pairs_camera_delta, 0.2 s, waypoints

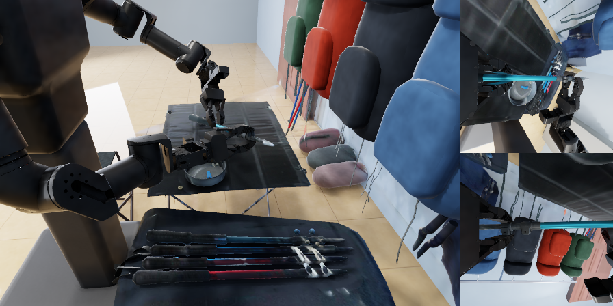R 65 -54 844, 88 -28 39, -14 -93 -34, 29. L -52 -110 1060, 15 96 -25, -88 1 -47, 17. Camera 627, 0 -83 -56

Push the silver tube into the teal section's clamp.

R: position x=-4 y=+0 z=+5 rotation rx=-0.1 ry=-0.5 rz=+0.0 grip=-29 | L: position x=+0 y=+0 z=+0 rotation rx=+0.0 ry=+0.0 rz=-0.1 grip=-17
